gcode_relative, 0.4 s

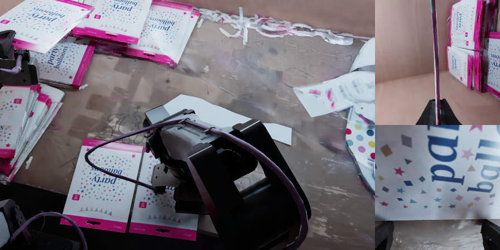R 202 -92 14, 2 -30 -95, 100 10 -1, 79. L 312 305 266, 94 -8 -35, -34 3 -94, 4. Camera -78 -127 833, 46 12 -88, 25 -97 0

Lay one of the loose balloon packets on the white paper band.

T1 G91 G1 X11.7 Y-18.4 Z24.5 A0.0 B0.2 C-0.1 S79.9
T2 G91 G1 X0.0 Y0.0 Z0.0 A0.0 B0.0 C0.0 S0.0
